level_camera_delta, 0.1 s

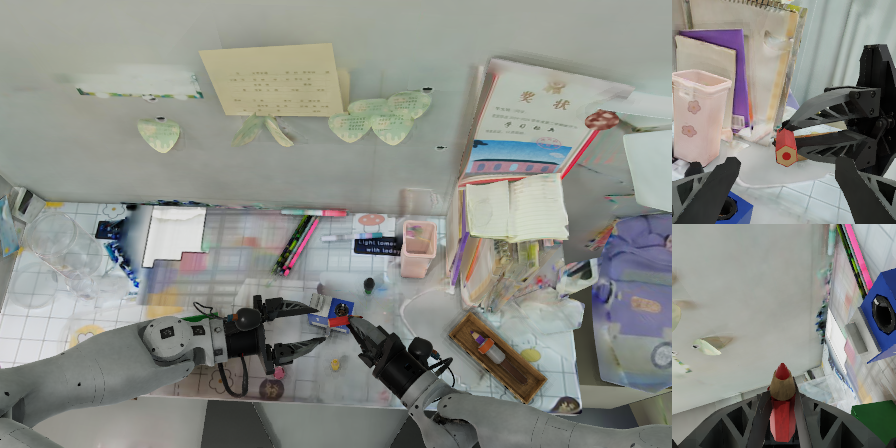R 17 1057 278, -67 12 73, -12 96 -26, 15. L -46 1045 269, 96 18 21, 25 -21 -95, 62. Camera 1227, -1 91 41, 100 1 0

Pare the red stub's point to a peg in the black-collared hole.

R500500500500500500485 L503500500501499499470
